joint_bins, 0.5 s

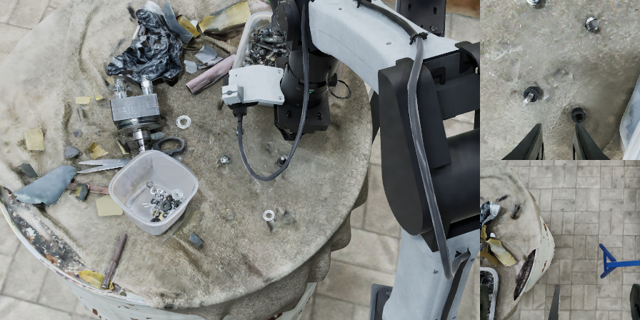R joints -13 77 99 -83 -7 -11, 278 -354 322, 49 0 -87, -1 -100 -1, 98. L joints -62 109 77 -59 -7 -72, 180 18 62, 10 7 -99, 19 -98 -5, 23. Camera 177 428 792, 8 -43 -90, -98 -18 0

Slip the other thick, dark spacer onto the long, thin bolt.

128 128 128 128 128 128 255 140 163 157 106 165 142 59
